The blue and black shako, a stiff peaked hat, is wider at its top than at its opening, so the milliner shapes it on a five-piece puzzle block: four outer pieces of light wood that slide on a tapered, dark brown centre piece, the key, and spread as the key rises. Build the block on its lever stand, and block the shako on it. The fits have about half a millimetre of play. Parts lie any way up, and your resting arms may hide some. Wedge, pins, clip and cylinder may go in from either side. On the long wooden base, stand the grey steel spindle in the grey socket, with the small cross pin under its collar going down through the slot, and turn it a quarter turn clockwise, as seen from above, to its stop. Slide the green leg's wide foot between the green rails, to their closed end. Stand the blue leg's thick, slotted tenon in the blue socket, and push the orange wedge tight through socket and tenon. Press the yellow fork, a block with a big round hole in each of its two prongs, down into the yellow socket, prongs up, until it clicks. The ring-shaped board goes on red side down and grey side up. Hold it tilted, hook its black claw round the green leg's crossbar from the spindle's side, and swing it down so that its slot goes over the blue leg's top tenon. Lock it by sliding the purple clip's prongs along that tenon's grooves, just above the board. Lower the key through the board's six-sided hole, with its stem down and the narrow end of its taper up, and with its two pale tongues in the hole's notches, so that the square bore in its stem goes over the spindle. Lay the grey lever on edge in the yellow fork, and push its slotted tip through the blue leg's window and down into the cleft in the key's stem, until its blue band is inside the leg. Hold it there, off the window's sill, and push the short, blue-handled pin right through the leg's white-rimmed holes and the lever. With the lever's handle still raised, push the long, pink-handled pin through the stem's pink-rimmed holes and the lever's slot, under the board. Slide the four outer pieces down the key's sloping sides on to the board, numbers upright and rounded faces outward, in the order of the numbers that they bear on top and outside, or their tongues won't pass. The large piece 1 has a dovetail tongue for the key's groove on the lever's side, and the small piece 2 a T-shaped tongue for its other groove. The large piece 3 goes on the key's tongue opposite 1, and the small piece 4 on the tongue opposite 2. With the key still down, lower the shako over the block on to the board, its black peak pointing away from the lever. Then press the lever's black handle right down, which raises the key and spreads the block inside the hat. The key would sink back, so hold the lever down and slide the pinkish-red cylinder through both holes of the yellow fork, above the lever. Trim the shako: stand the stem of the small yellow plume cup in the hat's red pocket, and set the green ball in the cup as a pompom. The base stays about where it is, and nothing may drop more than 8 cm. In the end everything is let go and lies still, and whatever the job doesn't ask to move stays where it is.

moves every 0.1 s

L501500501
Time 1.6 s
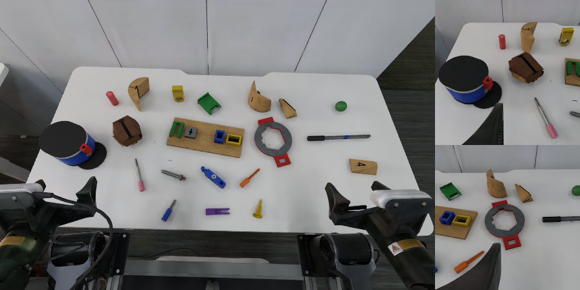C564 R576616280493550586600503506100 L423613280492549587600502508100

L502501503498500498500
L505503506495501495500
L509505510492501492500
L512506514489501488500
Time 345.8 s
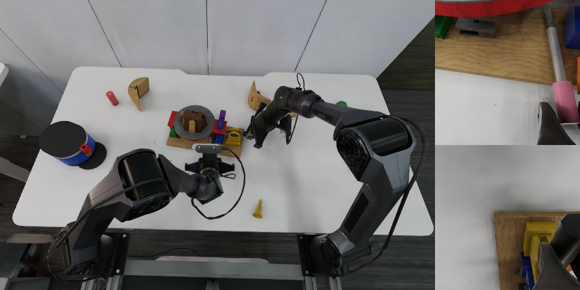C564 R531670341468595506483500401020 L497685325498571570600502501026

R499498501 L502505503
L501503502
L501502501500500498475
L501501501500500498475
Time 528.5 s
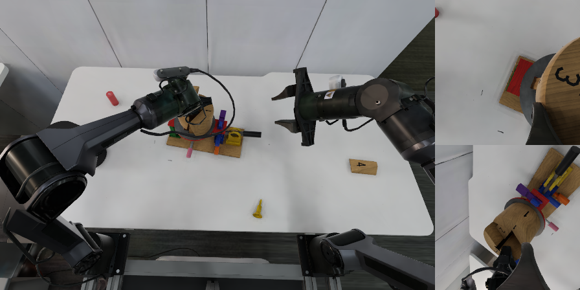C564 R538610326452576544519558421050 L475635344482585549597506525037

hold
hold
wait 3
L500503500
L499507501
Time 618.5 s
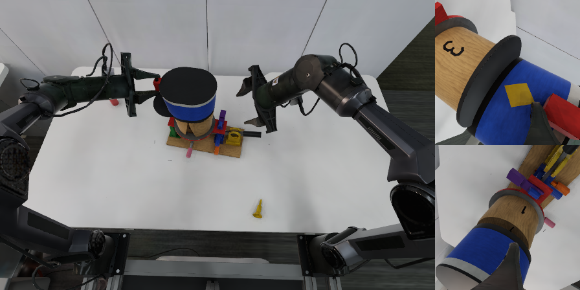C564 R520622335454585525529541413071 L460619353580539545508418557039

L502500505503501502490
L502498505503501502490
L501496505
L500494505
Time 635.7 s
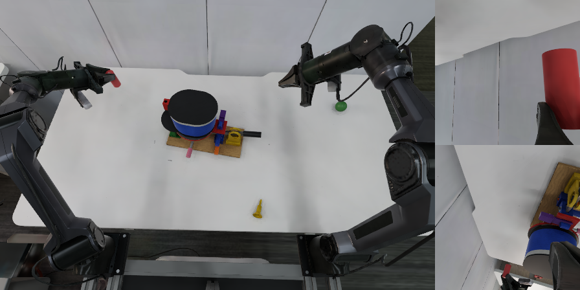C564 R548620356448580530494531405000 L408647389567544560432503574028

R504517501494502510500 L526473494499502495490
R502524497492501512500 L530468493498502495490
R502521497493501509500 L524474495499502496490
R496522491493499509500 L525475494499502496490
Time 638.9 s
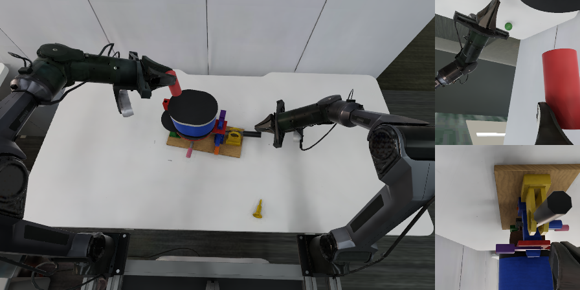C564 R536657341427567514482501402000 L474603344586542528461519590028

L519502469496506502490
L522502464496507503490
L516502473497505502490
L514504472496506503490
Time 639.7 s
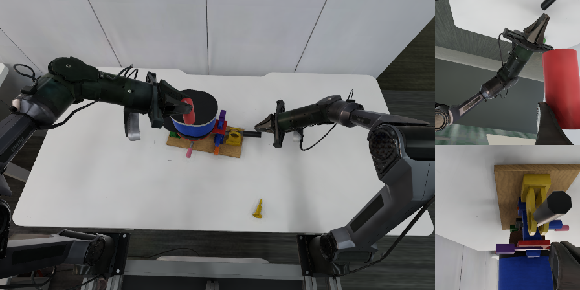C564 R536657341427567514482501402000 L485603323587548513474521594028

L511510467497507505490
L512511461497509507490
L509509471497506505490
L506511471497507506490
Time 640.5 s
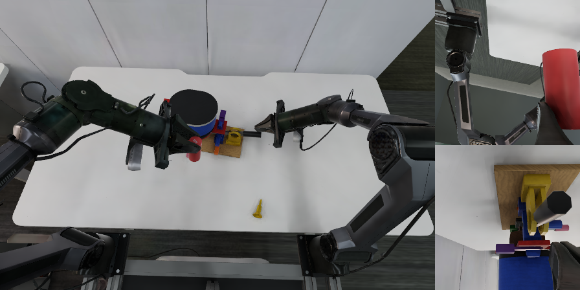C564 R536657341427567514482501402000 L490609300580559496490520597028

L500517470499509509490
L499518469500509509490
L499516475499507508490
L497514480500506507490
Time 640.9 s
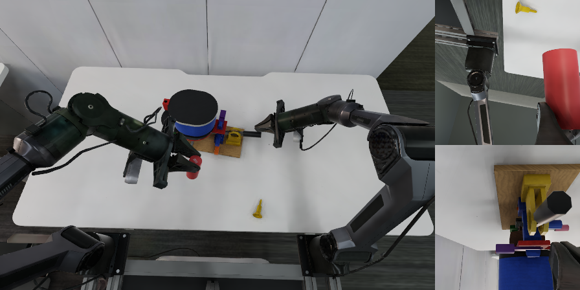C564 R536657341427567514482501402000 L490614291575566488499519598028

L497513485500505507490
L497512487500505506490
L497511490500504505490
L497510491500503505490
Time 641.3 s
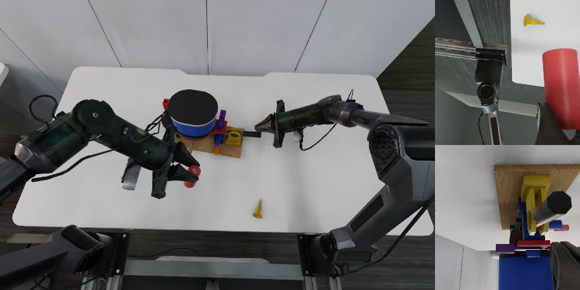C564 R536657341427567514482501402000 L490617286570570485504518598028

L498509492500503504490
L498508493500503504490
L498508494500503504490
L498508494500502504490
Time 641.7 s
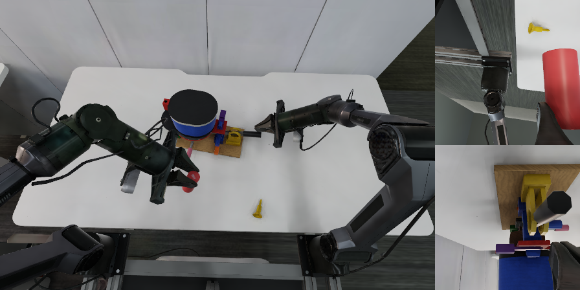C564 R536657341427567514482501402000 L489618284567572483507517598028

L499506496499501503490
L499504498
L500503501
L500503501
L499503501
L499503501
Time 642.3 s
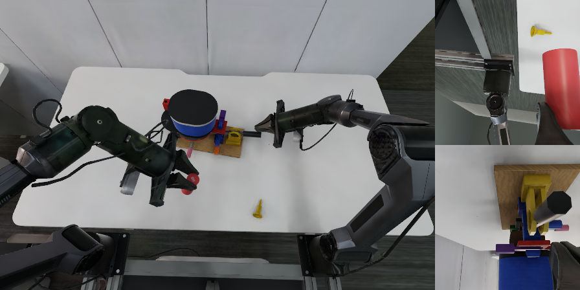C564 R536657341427567514482501402000 L489619283566573482508517598028

L500503501
L500502501
hold
hold
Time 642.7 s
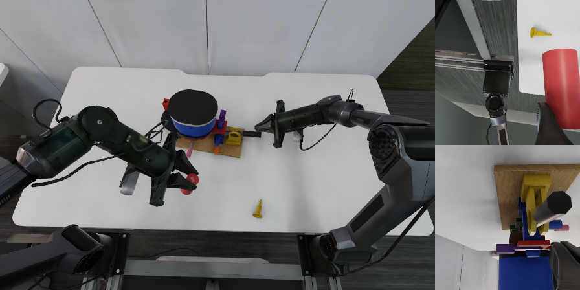C564 R536657341427567514482501402000 L489619283566573482507517598028

L496511490502506506490
L491521480504512511490
L486527477506516514490
L483528479507517515490
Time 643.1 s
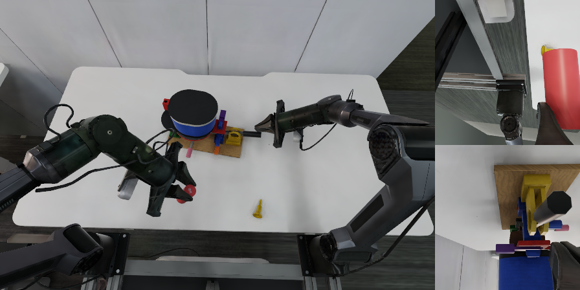C564 R536657341427567514482501402000 L486625277554581477518515597028

L483526485508518515490
L483526488509518515490
L483525493510518515490
L483524497510519515490
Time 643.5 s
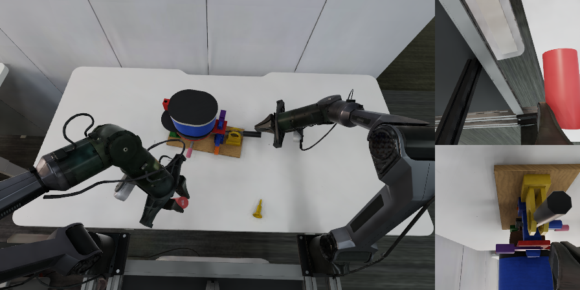C564 R536657341427567514482501402000 L481633273535591476536510593028

L484522503510518514490
L485521506510519514490
L487519510511519514490
L489517513511520513490
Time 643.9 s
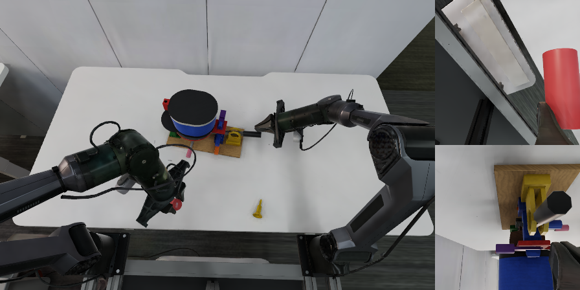C564 R536657341427567514482501402000 L476640274515597481552509585028

L491514518512520512490
L493512520512521512490
L496511523512521512490
L498510525512521512490
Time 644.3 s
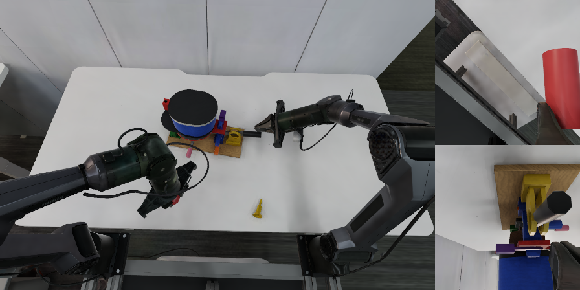C564 R536657341427567514482501402000 L474645279498600491568508573028

L500510527511520512490
L501509529511520512490
L504509531511521513490
L506509532511521513490
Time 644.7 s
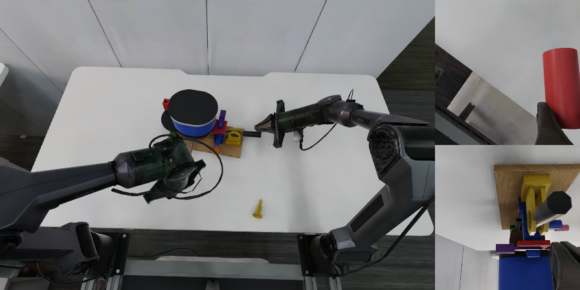C564 R536657341427567514482501402000 L475649288483598504580511558028

L514510534511521509490
L520510536511521506490
L519507528509516502490
L523507527509516500490
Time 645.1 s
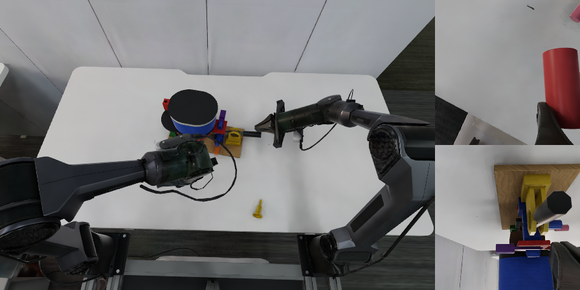C564 R536657341427567514482501402000 L480652297478596518589512543028

L528508528509516499490
L526507526508515499490
L529508526508516499490
L531509527508517499490
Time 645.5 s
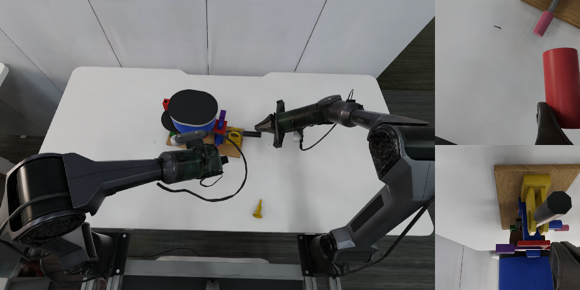C564 R536657341427567514482501402000 L488656305482594528595509530028

L527507522507514499490
L529508523507515499490
L532509525507516499490
L527507521506514499490
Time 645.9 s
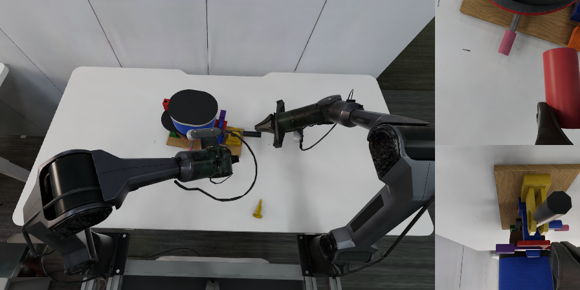C564 R536657341427567514482501402000 L496660311487592537598508517028

L528508521506515499490
L531510523507516499490
L524507518506513499490
L525508518505513499490
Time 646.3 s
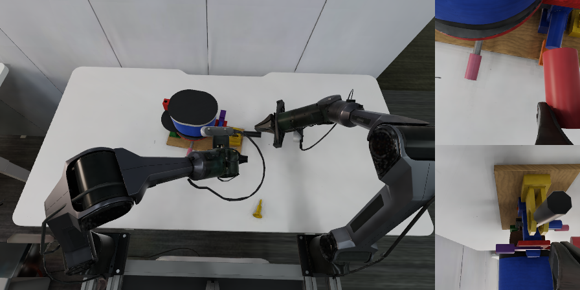C564 R536657341427567514482501402000 L504665317493590543600506503028

L525508518505512499490
L522507517504511499490
L518507516504510499490
L515507515503508499490
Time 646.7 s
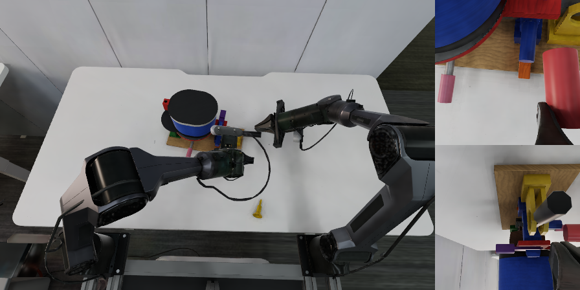C564 R536657341427567514482501402000 L510669320498589546600506493028

L513506514503507500490
L511505512503506500490
L509503511502505500490
L507500509502504499490
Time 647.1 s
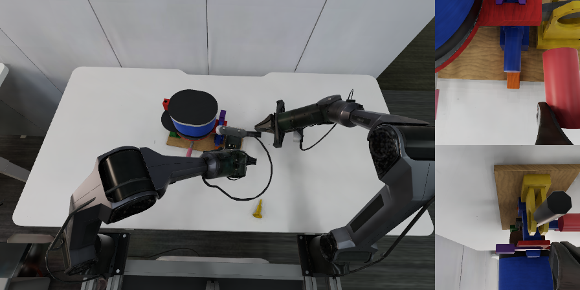C564 R536657341427567514482501402000 L513672322499588547599507488028

L507498510502504499490
L508497511502504498490
L509497511503504498490
L509497512503504498490
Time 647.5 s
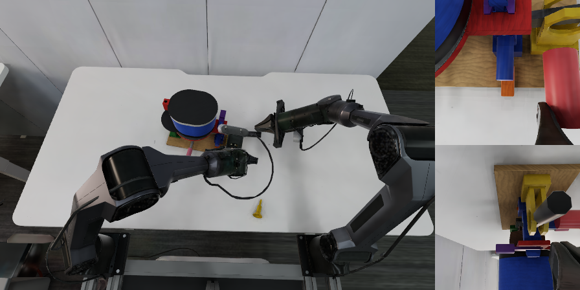C564 R536657341427567514482501402000 L515672324502588548599506485028

L506497510502503499490
L504496508502503499490
L503496506
L503496505
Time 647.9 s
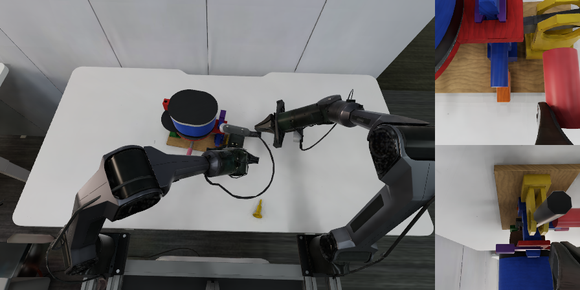C564 R536657341427567514482501402000 L516673324503587548598506484028

L502496505
L501496505
L501496505
L501497503
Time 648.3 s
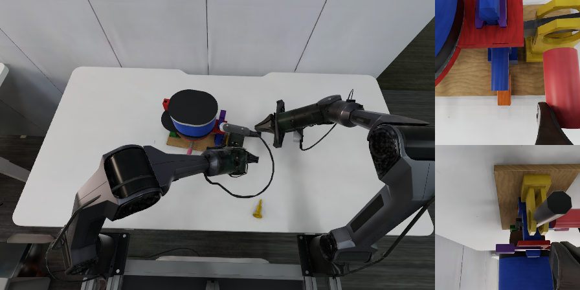C564 R536657341427567514482501402000 L516672325503587549598506483028

L501497502
L501497501
L501498501
L501498500
L501498500
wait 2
R500510500
R499520500
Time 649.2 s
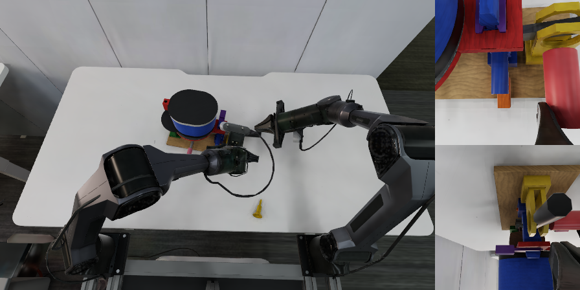C564 R536659340427567514482501402000 L516672326504587549598506482028

R502524500
R505523501
R505520501
R506522500
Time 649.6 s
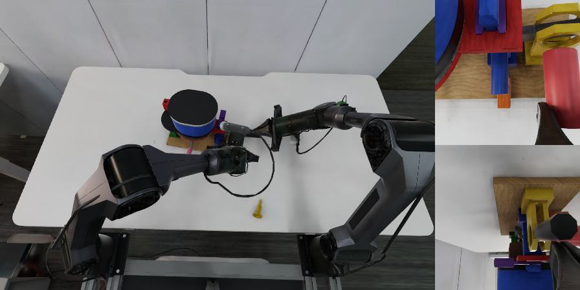C564 R535664341425565514483502401000 L516672326504587549598506482028

R507527499
R507530499498502498500
R506530499498502497500
R505527499499501497500
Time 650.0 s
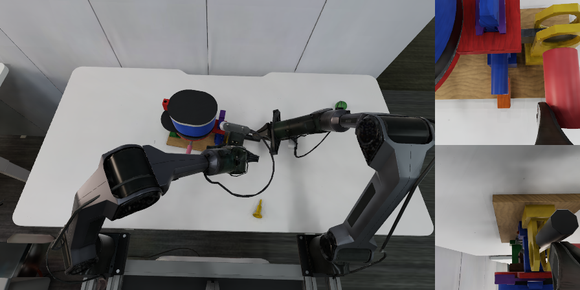C564 R536671340425565514483501402000 L516672326504587549598506482028

R504519499
R503516499
R503515500
R503513500
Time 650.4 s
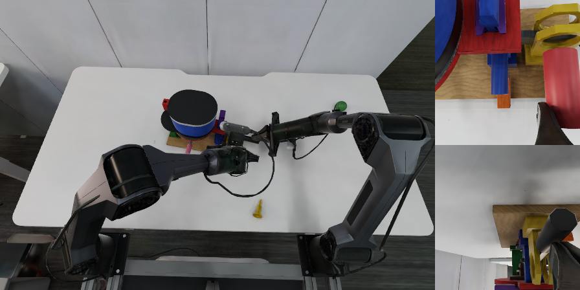C564 R536674340425565514483501402000 L516672326504587549598506482028

R503514500
R503515500
R503514500
R503514500
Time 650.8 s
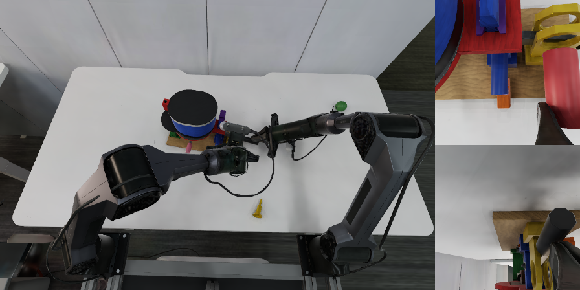C564 R536676341425565514482501402000 L516672326504587549598506482028

R502514501
R502512501
R502510500
R503507501
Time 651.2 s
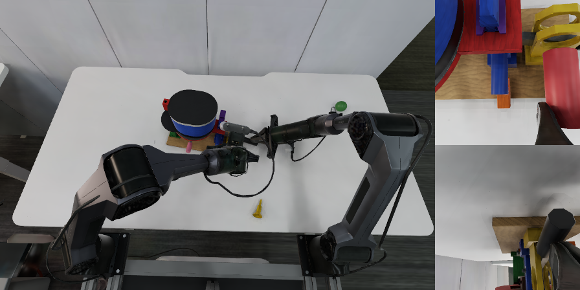C564 R536678341426565514482500402000 L516672326504587549598506482028

R503507500
R503507500
R503506500
R502506500
R502505500
R501505500
R501504500
R501504500
R501504500
R501504500
R501504500
R501504500
R501504500
R501504500
R501504500
R501504500 L500500501
R501504500 L500499501499499500490
R501504500 L501499502
R501504500 L501499502
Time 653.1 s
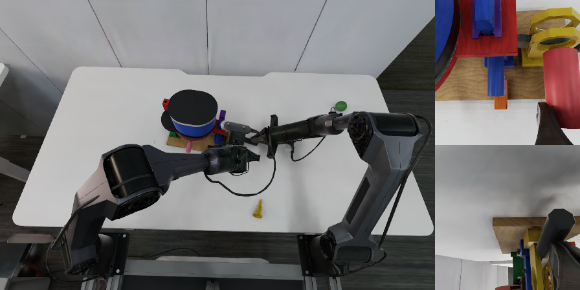C564 R536678341426565514482501402000 L517671326505587549598504482028

R501504500 L500500502499499499490
R501504500 L498501501
R501504500 L498501501
R501504500 L499501501498499500490
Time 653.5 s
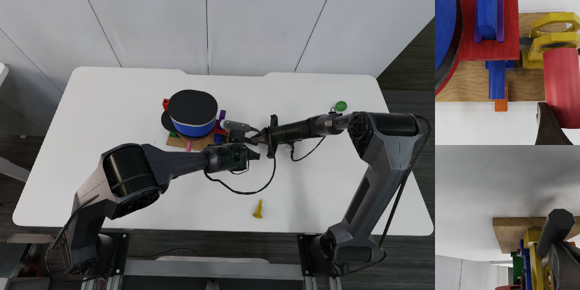C564 R536678341426565514482501402000 L517671327505587549598504483028

R501504500
R501504500
R501504500
R501504500 L499502500
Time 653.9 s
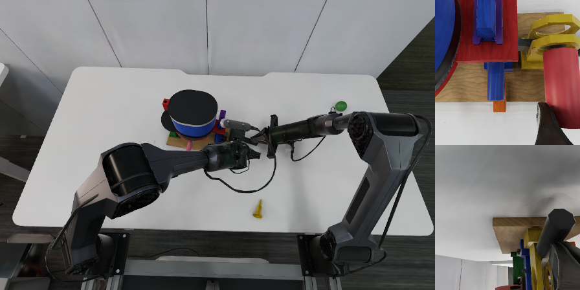C564 R536678341426565514482501402000 L517670327506588548599503483028

R501504500
R501504500
R501504500 L498502500
R501504500 L498502500
R501504500 L499502500
R501504500
R501504500
R501504500
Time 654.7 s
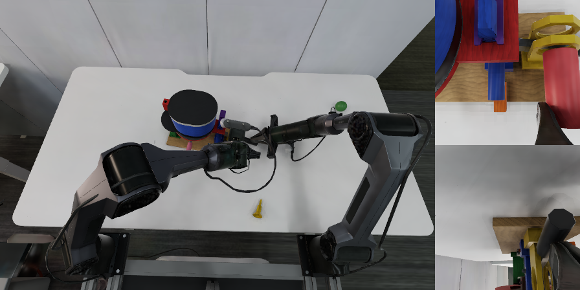C564 R536678341426565514482501402000 L517670327505588548599503484028

R501504500
R501504500
R501504500
R501504500
R501504500
R501504500 L499499500
R501504500 L498499500
R501504500 L499500500
R501504500 L499500501
R501504500 L499500502
R501504500 L499500503
R501504500 L500500503
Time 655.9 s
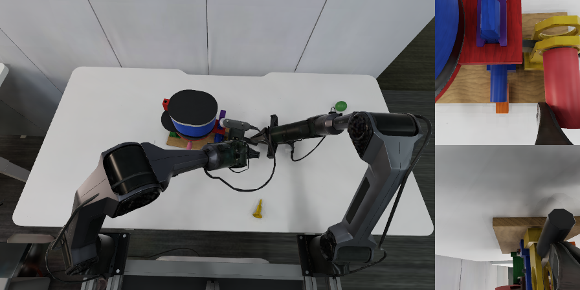C564 R536678341426565514482501402000 L517671328505588547599503484028

R501504500 L501500503
R501504500 L501500502
R501504500 L501500503
R501504500 L501499504
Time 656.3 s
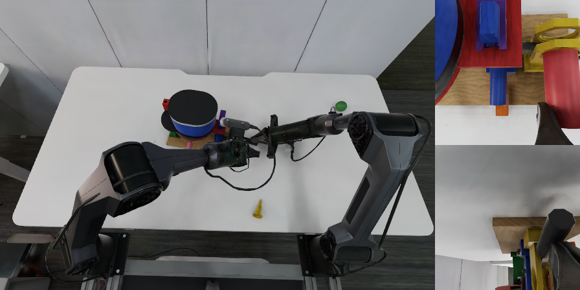C564 R536678341426565514482501402000 L517671328505588547599503484028

R501504500 L502498506
R501504500 L501498505
R501504500 L501498504
R501504500 L501498502
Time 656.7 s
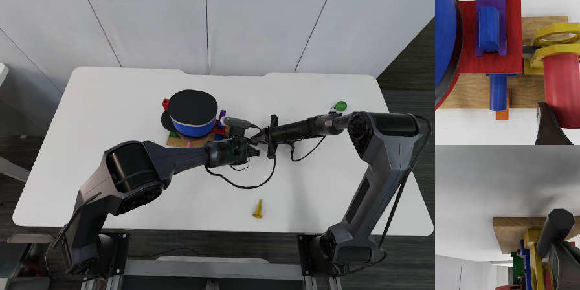C564 R536678341426565514482501402000 L517671330505588547599504483028

R501504500 L501498502
R501504500 L501498501
R501504500 L501498501
R501504500 L500498501
R501504500 L500498501
R501504500 L501498501
R501504500
R501504500 L500498501
R501504500
R501504500
R501504500
R501504500
R501504500 L501499503
R501504500 L501499505
R501504500 L501499506
R501504500 L501499505
R501504500 L501499505
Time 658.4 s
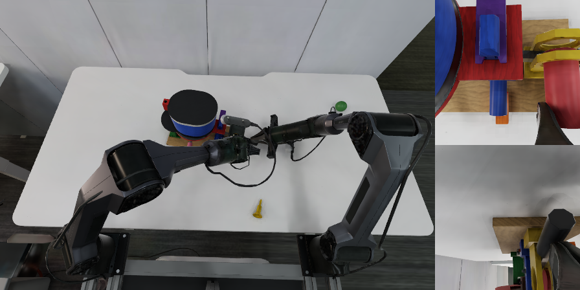C564 R536678341426565514482501402000 L517671331505588547599503483028

R501504499 L501499504
R501504500 L501499504
R501504500 L501499504
R501504500 L501499504
